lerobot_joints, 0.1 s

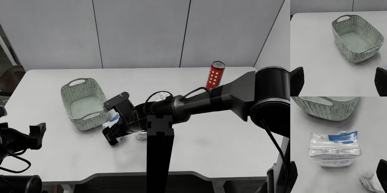R joints 68 108 -64 -50 23 65, 229 92 115, 48 42 -77, 69 -73 3, 97. L joints 0 0 -25 1 58 1, 120 310 244, 85 2 -52, 1 -100 -2, 87. Camera -193 8 657, 72 0 -70, 1 -100 0
{"right_j1.pos": 68.4, "right_j2.pos": 108.5, "right_j3.pos": -63.5, "right_j4.pos": -49.7, "right_j5.pos": 22.5, "right_j6.pos": 65.3, "right_grip.pos": 97, "left_j1.pos": -0.2, "left_j2.pos": 0.2, "left_j3.pos": -25.0, "left_j4.pos": 1.0, "left_j5.pos": 58.5, "left_j6.pos": 0.9, "left_grip.pos": 87}

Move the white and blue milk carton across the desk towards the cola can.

{"right_j1.pos": 66.5, "right_j2.pos": 115.4, "right_j3.pos": -67.3, "right_j4.pos": -57.3, "right_j5.pos": 18.0, "right_j6.pos": 72.1, "right_grip.pos": 91, "left_j1.pos": -0.2, "left_j2.pos": 0.2, "left_j3.pos": -25.0, "left_j4.pos": 1.0, "left_j5.pos": 58.5, "left_j6.pos": 0.9, "left_grip.pos": 86}
